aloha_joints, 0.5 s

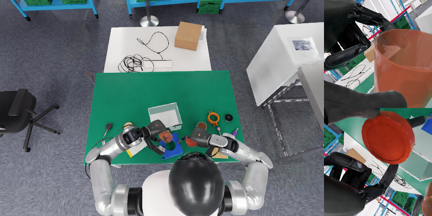R joints -38 -38 43 -134 32 59 7, 284 -123 283, 19 12 -98, 55 81 20, 63, tips 36 121 126, 47 165 149, 30 99 79, 7 105 80, -18 110 73. L joints -50 27 -54 -113 -48 -42 -10, 325 46 283, 10 -19 -98, -63 75 -21, 58, tips 85 -115 113, 94 -155 139, 48 -91 76, 27 -99 79, 11 -103 74. Camera 51 53 1287, 42 0 -91, -4 -100 -2
[-0.876, 0.478, -0.942, -1.974, -0.832, -0.735, -0.181, 0.58, 0.085, -0.115, 0.113, 0.094, -0.155, 0.139, 0.048, -0.091, 0.076, 0.027, -0.099, 0.079, 0.011, -0.103, 0.074, -0.665, -0.656, 0.747, -2.342, 0.566, 1.033, 0.118, 0.62, 0.036, 0.121, 0.126, 0.047, 0.165, 0.149, 0.030, 0.099, 0.079, 0.007, 0.105, 0.080, -0.018, 0.110, 0.073]

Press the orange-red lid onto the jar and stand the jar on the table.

[-0.876, 0.478, -0.942, -1.974, -0.832, -0.735, -0.181, 0.17, 0.086, -0.115, 0.113, 0.094, -0.154, 0.139, 0.048, -0.091, 0.076, 0.027, -0.099, 0.079, 0.011, -0.103, 0.074, -0.931, -0.455, 1.129, -2.187, 0.972, 0.677, -0.096, 0.18, 0.036, 0.121, 0.126, 0.047, 0.165, 0.149, 0.030, 0.099, 0.079, 0.007, 0.105, 0.080, -0.018, 0.110, 0.073]
